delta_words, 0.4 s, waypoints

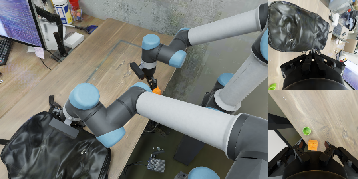R 73 801 645, 0 100 -1, -50 1 87, 85. L -267 668 340, -47 87 15, -83 -50 26, 1. Camera 923, 0 80 60, 100 -1 0

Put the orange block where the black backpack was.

R right 62 away 29 tipaway 1 cw 6 open 1 L right 34 up 18 away 37 tipaway 0 close 1
